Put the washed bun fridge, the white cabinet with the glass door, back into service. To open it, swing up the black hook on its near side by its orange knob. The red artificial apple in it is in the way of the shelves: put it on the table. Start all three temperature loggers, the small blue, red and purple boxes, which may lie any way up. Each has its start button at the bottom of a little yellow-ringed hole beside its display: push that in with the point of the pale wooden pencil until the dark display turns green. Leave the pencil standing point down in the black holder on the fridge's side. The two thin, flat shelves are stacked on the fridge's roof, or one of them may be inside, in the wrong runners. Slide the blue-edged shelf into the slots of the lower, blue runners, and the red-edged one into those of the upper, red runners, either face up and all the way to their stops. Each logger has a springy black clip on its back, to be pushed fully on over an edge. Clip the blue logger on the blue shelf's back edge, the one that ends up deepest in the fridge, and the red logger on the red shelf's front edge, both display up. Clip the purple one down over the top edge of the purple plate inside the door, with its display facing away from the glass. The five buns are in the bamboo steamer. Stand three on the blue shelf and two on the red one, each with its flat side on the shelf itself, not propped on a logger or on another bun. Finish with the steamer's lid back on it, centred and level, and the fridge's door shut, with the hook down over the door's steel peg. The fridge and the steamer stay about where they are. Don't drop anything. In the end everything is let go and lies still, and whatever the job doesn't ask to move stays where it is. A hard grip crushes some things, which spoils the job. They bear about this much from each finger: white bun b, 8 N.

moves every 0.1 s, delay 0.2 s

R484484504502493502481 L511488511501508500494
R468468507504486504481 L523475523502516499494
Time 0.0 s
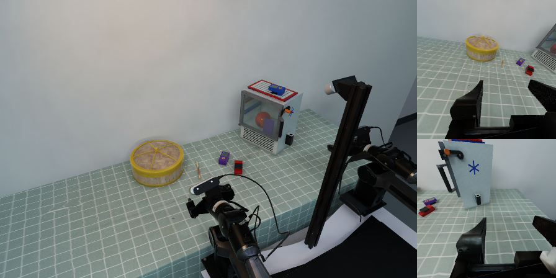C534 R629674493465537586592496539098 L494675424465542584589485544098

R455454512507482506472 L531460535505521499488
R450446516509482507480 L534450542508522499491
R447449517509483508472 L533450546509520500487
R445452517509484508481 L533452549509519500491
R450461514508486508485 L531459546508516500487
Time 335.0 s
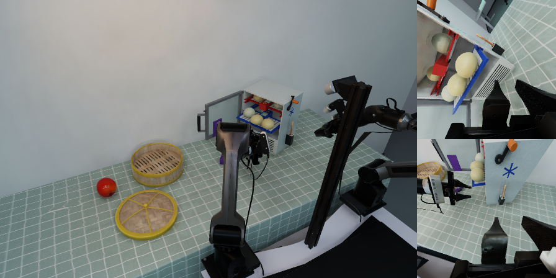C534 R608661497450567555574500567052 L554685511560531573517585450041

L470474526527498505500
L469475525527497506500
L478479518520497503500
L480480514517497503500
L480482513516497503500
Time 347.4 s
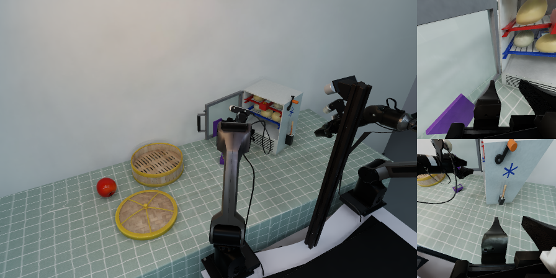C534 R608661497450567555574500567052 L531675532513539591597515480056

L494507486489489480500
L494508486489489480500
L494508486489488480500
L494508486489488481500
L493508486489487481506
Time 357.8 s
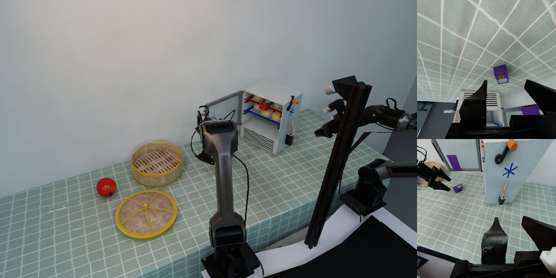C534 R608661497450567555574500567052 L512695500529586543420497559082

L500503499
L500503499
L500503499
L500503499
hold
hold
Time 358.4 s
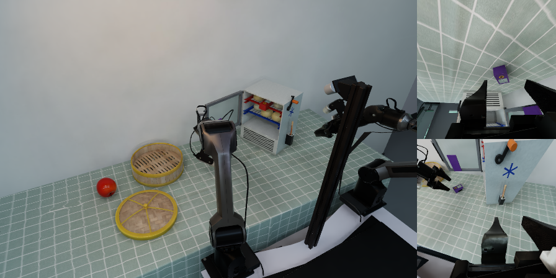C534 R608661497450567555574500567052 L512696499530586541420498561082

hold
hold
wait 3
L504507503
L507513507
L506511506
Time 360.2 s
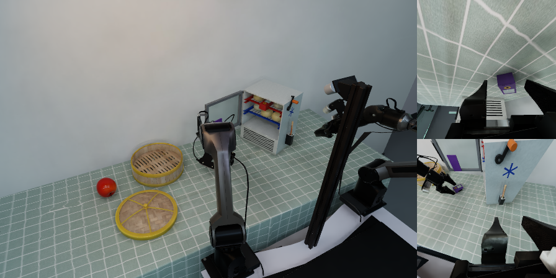C534 R608661497450567555574500567052 L515705502531587539420501561082

L502502506
L502501505
L501500504
L501499503
L501499503
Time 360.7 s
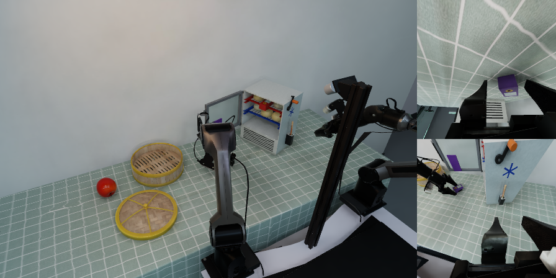C534 R608661497450567555574500567052 L516706503531587539420501561082

L501499503501500501460
L501499502501500500460
L501500501501500500460
L500500501500500500460
L500501500500500500460
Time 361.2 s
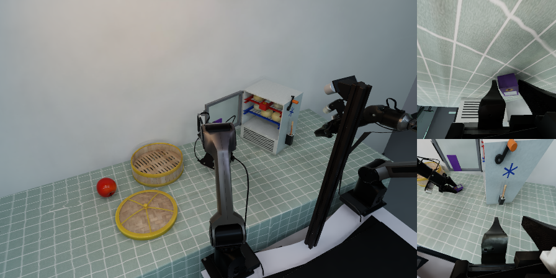C534 R608661497450567555574500567052 L516706504531586540420500561041

L500500499500500500460
L500500499500500500460
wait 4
L500500500500500500540
L500500500500500500540
L500500499500500500536
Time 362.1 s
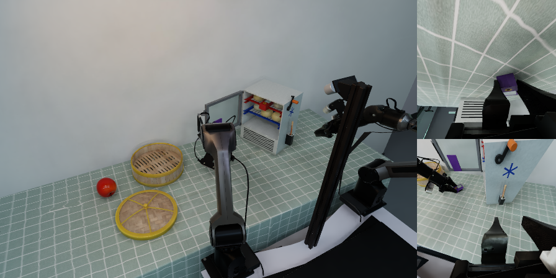C534 R608661497450567555574500567052 L516706504530586541420499561046

L500500499500500500516
hold
hold
hold
hold
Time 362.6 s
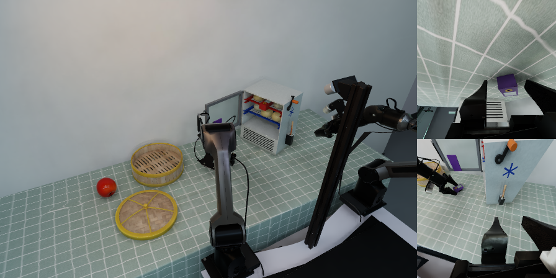C534 R608661497450567555574500567052 L516706504530586541420500561082

L496492497
L492484493
L490478490
L490477488
L491480487
L492483487
L495490490
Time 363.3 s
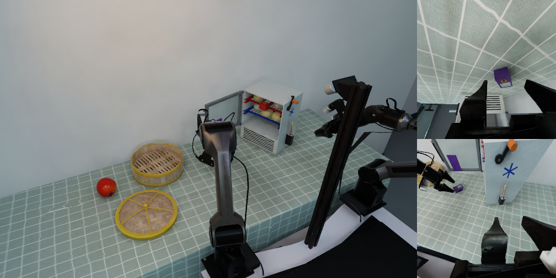C534 R608661497450567555574500567052 L514698502530585543421497561082

L496495493
L498499494
L498500495
L498500496
L498500496
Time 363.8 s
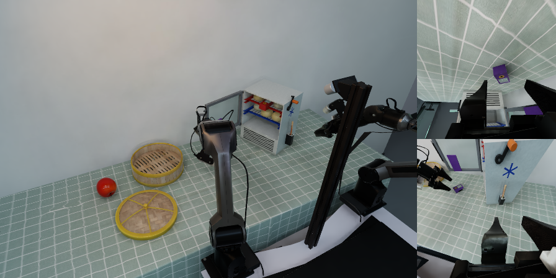C534 R608661497450567555574500567052 L513696500530585543421498561082

L499500497
hold
hold
hold
hold
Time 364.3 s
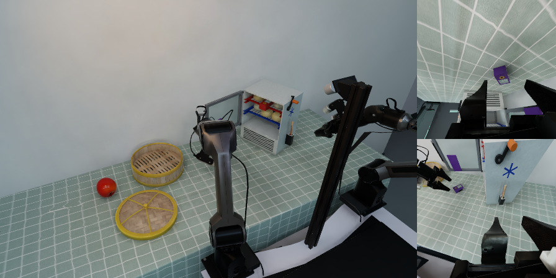C534 R608661497450567555574500567052 L512696500530586541421499561082

L503507503
L507513507
L506513507
L507516508
L507515511501499500500
L507514512
L506510511
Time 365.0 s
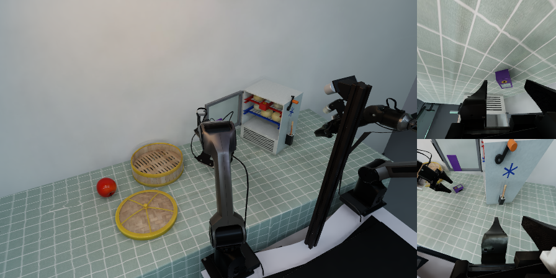C534 R608661497450567555574500567052 L514700500531587539421501561082

L505508511
L504507511
L505508511
L505509511502499500500
L505508510
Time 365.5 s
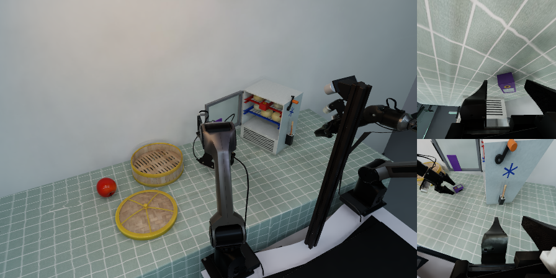C534 R608661497450567555574500567052 L515703501531587539420501560082

L504506509
L503505509
L503503508
L502502508
L502502507
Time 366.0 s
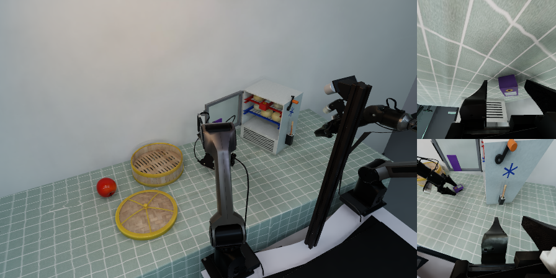C534 R608661497450567555574500567052 L516706502531587539420501560082

L502502507
L502502507502499501460
L502501505501499501460
L501500503501500500460
L500500502500500500460
L500501500500500500460
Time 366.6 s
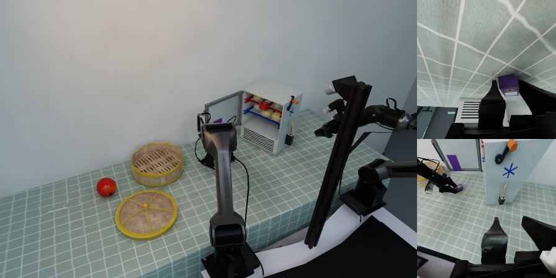C534 R608661497450567555574500567052 L517706504530586541420500560041

L499501500500500500460
L500501499500500500460
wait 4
L500501499499500500540
L500501499499500500540
L500500499499500500536
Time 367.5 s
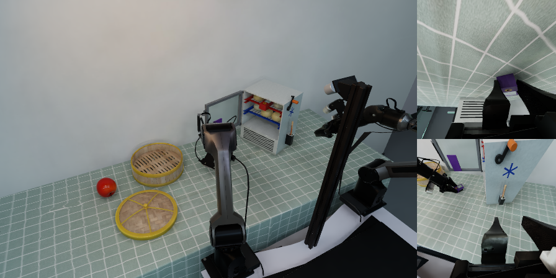C534 R608661497450567555574500567052 L517706504530586541420499559046

L500500499500500500516
hold
hold
hold
hold
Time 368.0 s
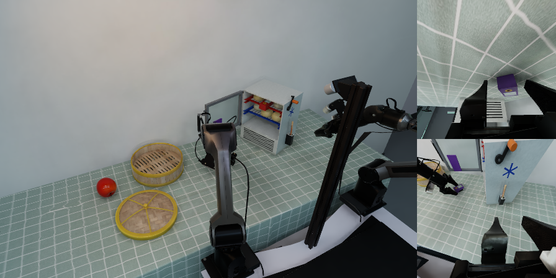C534 R608661497450567555574500567052 L517706504530586541420500559081

L496492496
L492484492
L490477490
L490474489
L491476488
L493479488
L496487491
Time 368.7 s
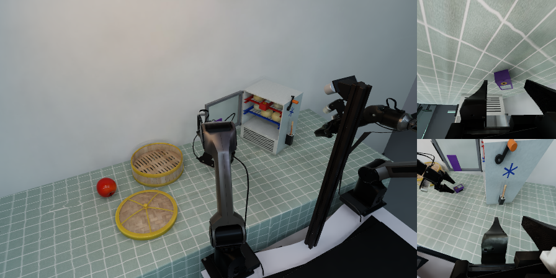C534 R608661497450567555574500567052 L514699502529586542420498559081

L498492495
L499496497
L499497497
L499497498
L499497498
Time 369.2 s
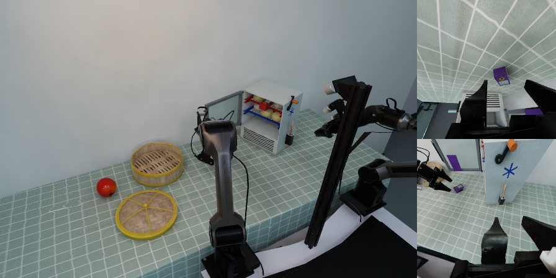C534 R608661497450567555574500567052 L513697500530586542420499560081

L499497498
L500497499
hold
hold
hold
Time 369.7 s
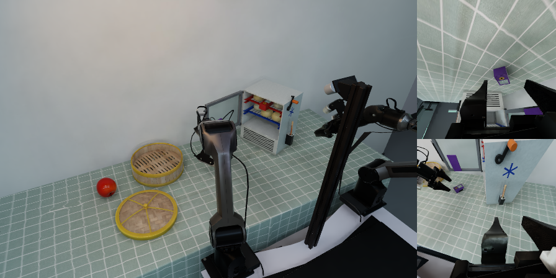C534 R608661497450567555574500567052 L513696499530586541420499560081

hold
L505508504500499500500
L509514508
L508515509
L508517511
L506515512501498500500
L506512513
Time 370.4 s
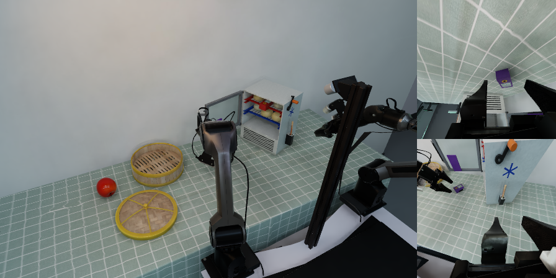C534 R608661497450567555574500567052 L515700500530587540420500560081

L505509511
L504508510
L503507510
L503508511
L504509511
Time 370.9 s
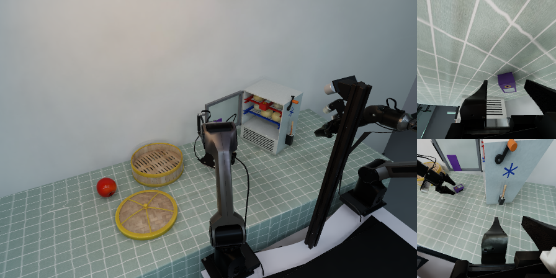C534 R608661497450567555574500567052 L516703501530587540419501559081

L504508510
L503506509
L502504508
L502502507
L502501507
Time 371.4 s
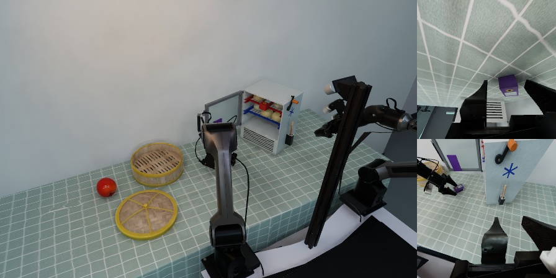C534 R608661497450567555574500567052 L517706503530587540419501558081

L502502506
L502502506502499500460
L501501505501500500460
L500501503501500500460
L500500502500500501460
L500500500500500500460
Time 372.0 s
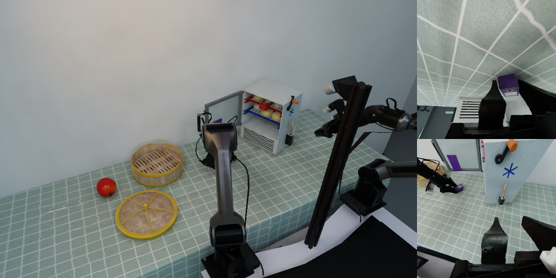C534 R608661497450567555574500567052 L517706504529586541418500558041

L500500500500500500460
L499500500500500500460
L500500500
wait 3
L503498496500507501490
L506496492500515501490
L510496490499520501490
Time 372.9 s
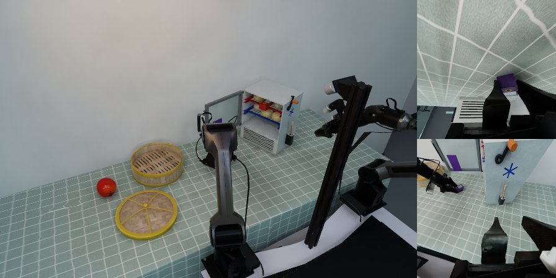C534 R608661497450567555574500567052 L517706505529586541419499558040

L512497489499521500490
L510498490499517499490
L508500491499514499490
L507501493499512499490
L506501494499511499490
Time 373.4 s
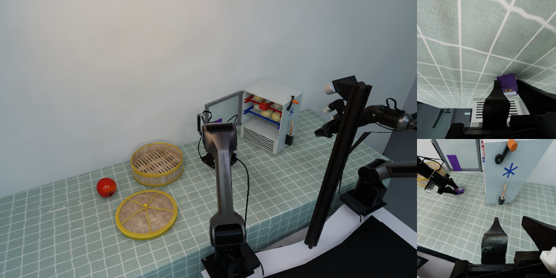C534 R608661497450567555574500567052 L521706501537587533436498577040

L505501495499508499490
L504501495499506499490
L502501495499503499490
L502501495
L502501495
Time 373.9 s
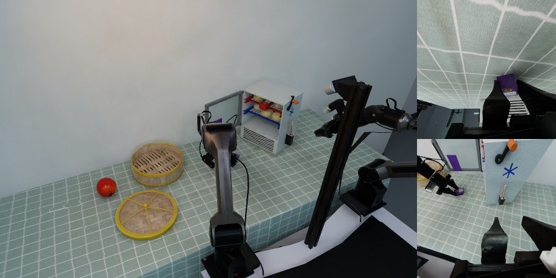C534 R608661497450567555574500567052 L522706501540586530444497583040

L501501495
L501501495498501499520
L501501495498501499520
L501501496498500499518
L500501498
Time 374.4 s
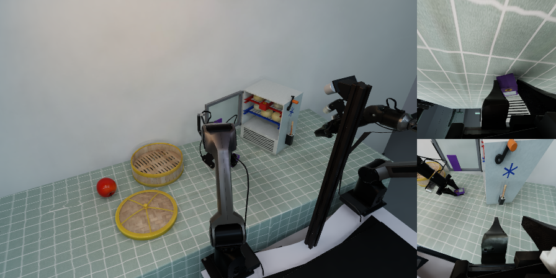C534 R608661497450567555574500567052 L523706500541586529444498583058

hold
hold
hold
L500500500500492500500
L501500500500484500500
L501499502501478500500
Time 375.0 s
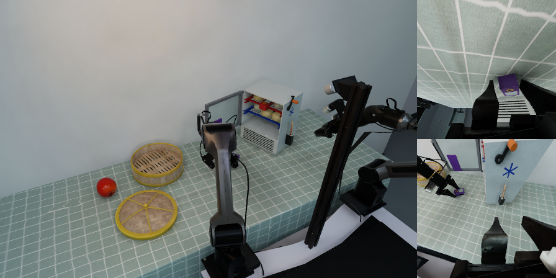C534 R608661497450567555574500567052 L523706499542587528444500583060

L500494507503475500500
L501494507503474500500
L500494507503473500500
L500494506503482500500
L500494506503491501500
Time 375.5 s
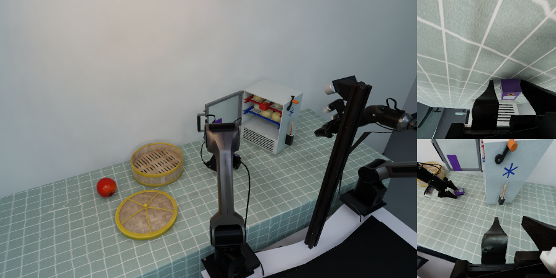C534 R608661497450567555574500567052 L523707499531587538420502560060

L499494505503497502500
L499494504503499502500
L499494504503500502500
L500494504503500502500
L500495503
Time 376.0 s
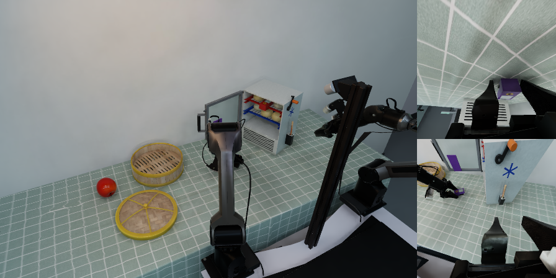C534 R608661497450567555574500567052 L523707499528587541415502553060

L500497502
hold
hold
hold
hold
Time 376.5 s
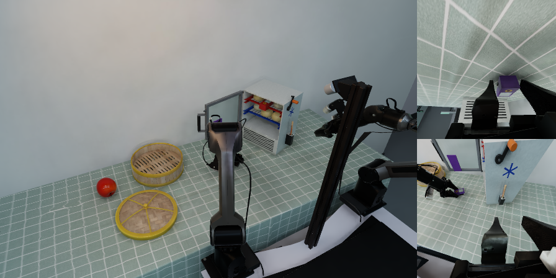C534 R608661497450567555574500567052 L523706500526586543415499553060

L499500502
L497499505
L497499505
L498500504
L499501502
L499502501
L499502501499500499460
L499502501499500499460
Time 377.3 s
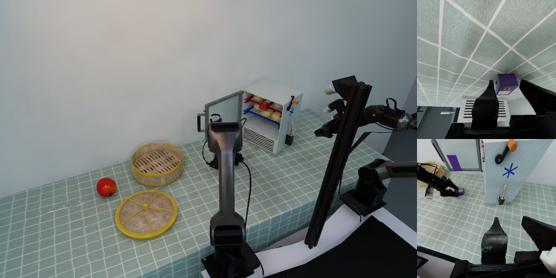C534 R608661497450567555574500567052 L523705501526586544415498553060

L499502501499500499460
L500502500499500499467
L500502499499500499467
L500502499499500499467
L500502499
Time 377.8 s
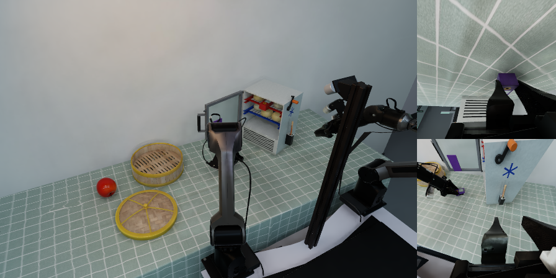C534 R608661497450567555574500567052 L523705502526586544415498553034

L500502499
L500502499
L500502499
L500502499
L500502499
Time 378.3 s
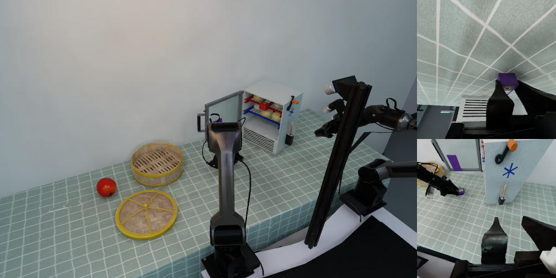C534 R608661497450567555574500567052 L523705502527586544415499553034

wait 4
L499488497502500501490
L497475495504499501490
L501472494505506505490
L504469497507512509490
L506475499506518513490
L507480500505521514490
L508482501505522515490
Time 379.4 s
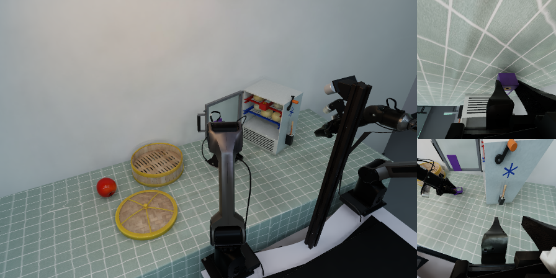C534 R608661497450567555574500567052 L523701499525587543420493560034

L506481504506522516490
L505481505506521516490
L503480506506521517490
L502479506506521517490
L501479506506521517490
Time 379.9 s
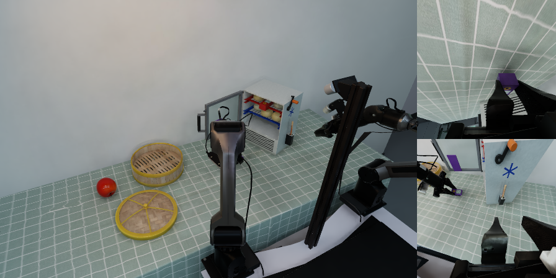C534 R608661497450567555574500567052 L524700498520591537444479580034

L499479507505521518490
L498478508505520518490
L497477509506520518490
L497478509506520519490
L496476510506519519490
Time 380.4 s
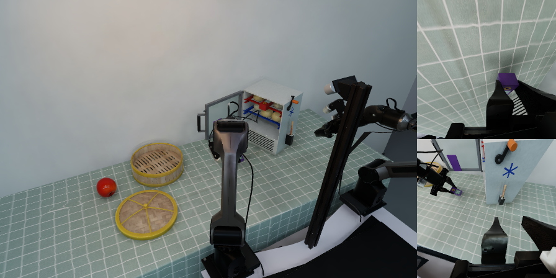C534 R608661497450567555574500567052 L523697498509593535474469591034

L496475511506519520490
L495473512506518520490
L494472513506518520490
L493470514506518520490
L493469514506517520490
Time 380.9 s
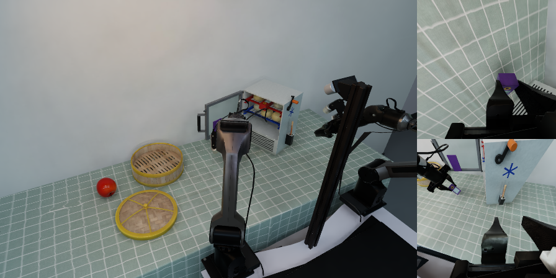C534 R608661497450567555574500567052 L521693501494593536506464593034

L493468515506517521490
L493466516506516521490
L493464516506516522490
L493463516506515522490
L494461517506514523490
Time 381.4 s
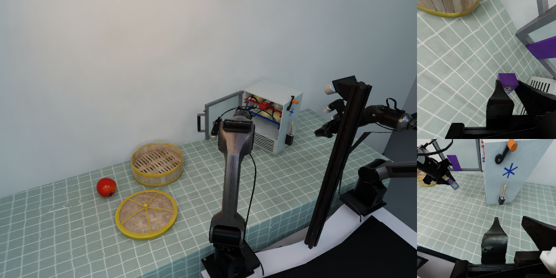C534 R608661497450567555574500567052 L517685505479588542536467587034

L494459517507514523490
L495456517507513523490
L495453517508513523490
L496450517508512523490
L496448517508511524490
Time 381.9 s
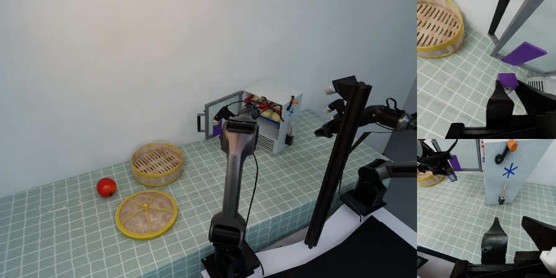C534 R608661497450567555574500567052 L514675511463577551560478577034

L497445516509510524490
L499443515509509524490
L495448517509508521490
L491452519509506519490
L491465517507504512490
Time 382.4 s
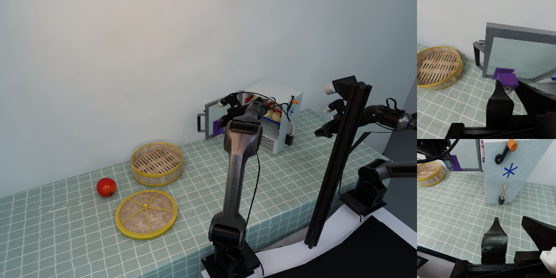C534 R608661497450567555574500567052 L512659517449560562575495566034

L492476513505502507490
L493483509504501503490
L492484508504500502490
L493484509504501501490
L495483509505501501490
